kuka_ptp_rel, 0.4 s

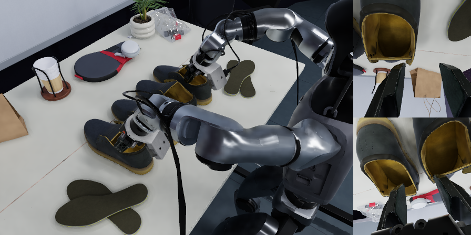R joints -110 -34 102 32 -18 -38 55, 386 -63 127, 45 -10 -89, 13 99 -5, 38. L joints -121 72 -127 15 37 -35 -25, 376 255 130, 55 13 -82, -22 98 1, 38. Camera 19 521 662, 41 -56 -72, -81 -59 0

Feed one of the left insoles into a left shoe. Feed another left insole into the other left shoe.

R: PTP_REL {A1 0.22, A2 -0.02, A3 -1.43, A4 -0.03, A5 -0.10, A6 -0.20, A7 1.33}
R: GRIP(39.3)
L: PTP_REL {A1 -0.62, A2 0.63, A3 0.10, A4 0.39, A5 0.18, A6 -1.28, A7 0.13}
L: GRIP(38.9)
